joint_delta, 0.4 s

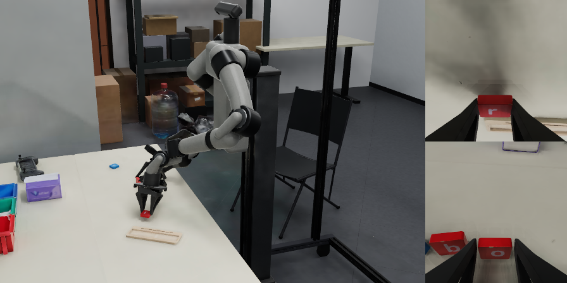R joints 49 17 -19 -123 -11 5 11, 387 -68 28, 93 9 -37, 9 -100 0, 37. L joints -16 56 -57 -117 -73 22 -71, 422 203 27, 25 26 -93, -79 61 -5, 31. Torso joints 706. Base. Camera 732 1683 830, -33 -88 -34, -94 35 0

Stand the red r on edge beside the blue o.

R511530480411501564515501 L536522531448567589563469 B500500500
